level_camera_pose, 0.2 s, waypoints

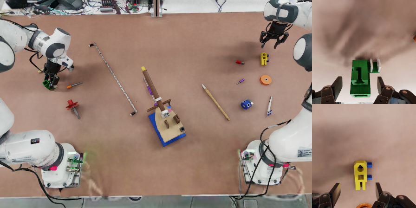R 683 947 714, 9 96 -28, 98 -14 -16, 63. L -660 1004 502, -52 70 -48, 63 -7 -77, 62. Camera 1042, -1 94 34, 100 1 0
R671737428509596472598486484063 L335751375448570452563493423062

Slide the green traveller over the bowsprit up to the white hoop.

R671737428509596472598487485063 L334753374448572453564495423062
